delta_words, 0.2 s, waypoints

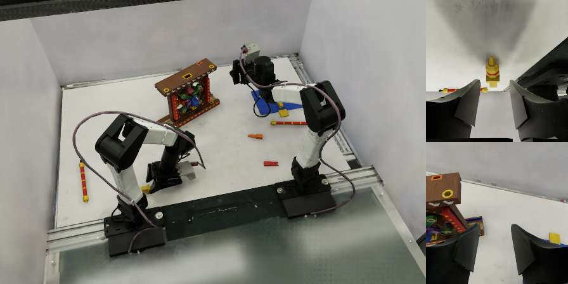R 97 928 1102, -47 17 86, 88 0 48, 49. L -223 1109 682, -30 94 -13, 34 -2 -94, 46. Camera 1148, 0 78 62, 100 0 0

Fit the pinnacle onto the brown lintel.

R right 0 open 1 L right 2 down 13 away 5 tipaway 2 tipright 1 close 1
